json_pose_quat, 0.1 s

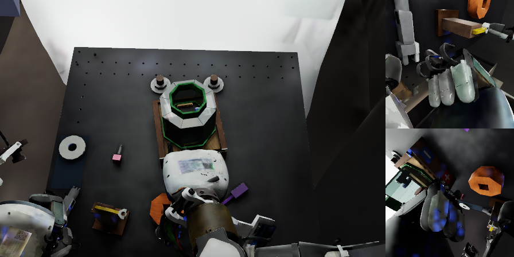R 359 19 61, 6 72 -69, -100 9 2, 69, tips 37 119 69, 41 24 77, 23 74 2, 36 73 -13, 47 71 -29. L 331 223 33, 4 -2 -100, -36 -93 0, 37, tips 34 -103 78, 32 -39 80, 25 -73 17, 41 -70 5, 56 -67 -8. Camera 165 -14 701, 46 -1 -89, -2 -100 0
{"right": {"position": [0.359, 0.019, 0.061], "rotation": [0.286, -0.616, 0.682, 0.271], "gripper": 0.069, "thumb": [0.037, 0.119, 0.069], "index": [0.041, 0.024, 0.077], "middle": [0.023, 0.074, 0.002], "ring": [0.036, 0.073, -0.013], "little": [0.047, 0.071, -0.029]}, "left": {"position": [0.331, 0.223, 0.033], "rotation": [0.006, 0.983, -0.183, 0.020], "gripper": 0.037, "thumb": [0.034, -0.103, 0.078], "index": [0.032, -0.039, 0.080], "middle": [0.025, -0.073, 0.017], "ring": [0.041, -0.070, 0.005], "little": [0.056, -0.067, -0.008]}}

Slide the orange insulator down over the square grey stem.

{"right": {"position": [0.359, 0.024, 0.058], "rotation": [0.292, -0.619, 0.676, 0.273], "gripper": 0.075, "thumb": [0.037, 0.118, 0.069], "index": [0.041, 0.025, 0.077]}, "left": {"gripper": 0.043}}
